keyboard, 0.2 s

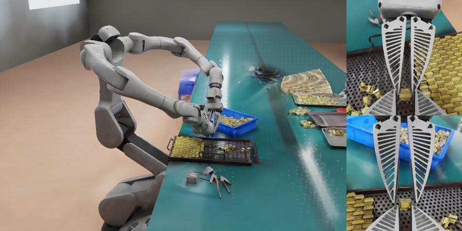R 189 735 1722, 33 61 72, 94 -12 -33, 14. L 198 721 1752, -13 71 -69, -95 11 30, 24. Camera 815, 0 34 94, 100 0 0

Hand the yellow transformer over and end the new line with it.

R> x6 L> a1 f2 s2 x1
